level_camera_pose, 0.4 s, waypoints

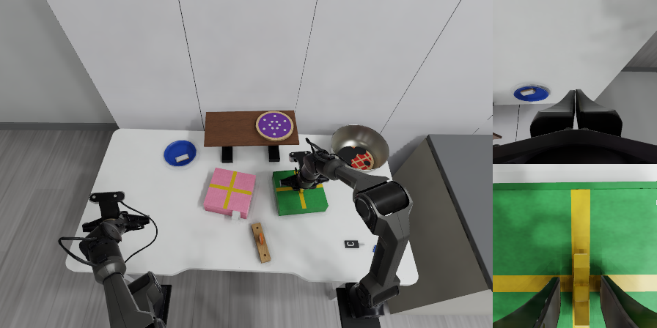R 196 913 497, -2 98 20, 99 0 10, 30. L -355 787 329, -21 79 58, -98 -12 -18, 0. Camera 982, 0 84 55, 100 0 0
R549728374498598520599500510030 L411697332479579558402488482000

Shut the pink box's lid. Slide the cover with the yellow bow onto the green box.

R549721372498598520599499511030 L410696333477577559403486481000
